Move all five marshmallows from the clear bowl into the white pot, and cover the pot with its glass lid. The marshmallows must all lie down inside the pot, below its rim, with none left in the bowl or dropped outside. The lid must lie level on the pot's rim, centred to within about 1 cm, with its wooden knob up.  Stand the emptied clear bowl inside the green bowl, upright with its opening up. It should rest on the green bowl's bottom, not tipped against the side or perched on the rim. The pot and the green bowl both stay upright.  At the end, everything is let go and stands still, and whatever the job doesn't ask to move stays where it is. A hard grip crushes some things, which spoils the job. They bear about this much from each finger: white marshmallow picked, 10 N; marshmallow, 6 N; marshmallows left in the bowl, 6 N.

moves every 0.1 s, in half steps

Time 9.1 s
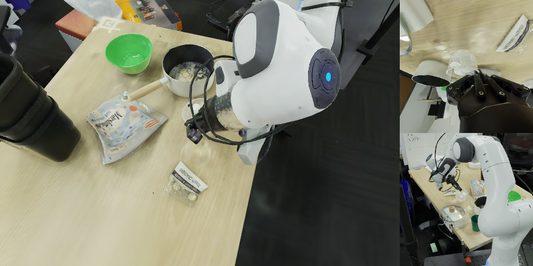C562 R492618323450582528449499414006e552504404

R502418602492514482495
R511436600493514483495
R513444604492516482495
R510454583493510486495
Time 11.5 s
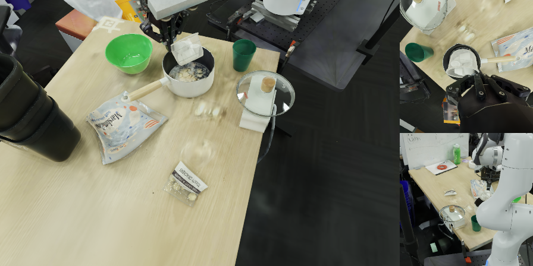C562 R479605373502600496416499446006e551475443

R513490527
R516488519
R519488514
R519488511
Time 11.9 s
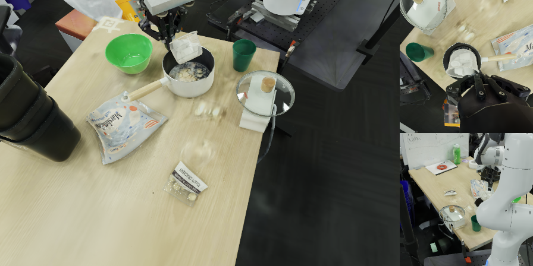C562 R479605374503600494415500447006e551475444

R519488511
R516488512
R511490512
R506494511
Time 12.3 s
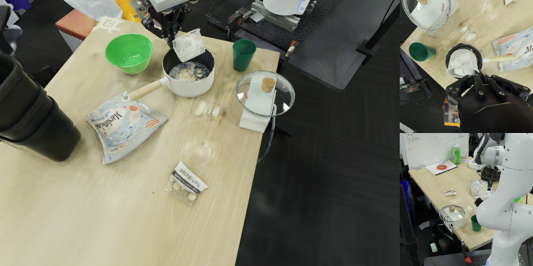C562 R481603375503600494416499446006e553474445

R503498508
R502502504
hold
hold
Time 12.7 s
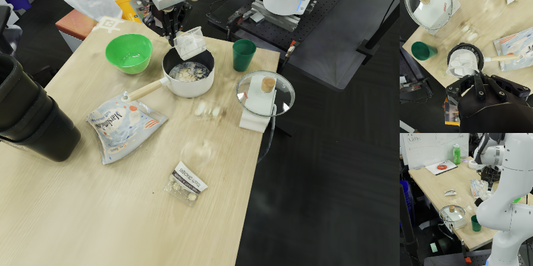C562 R482603376504600495416500446006e554474446

hold
R497502497
R497502497
R497502497
R497502497
R497502497
R497502497
R497502497
R497502497
R497502497
R496502499
R497502497
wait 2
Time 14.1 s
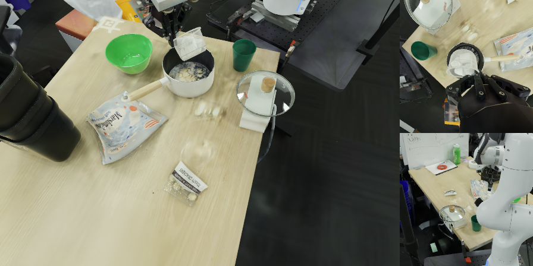C562 R481603376504600495416501445006e553474446

hold
hold
hold
hold
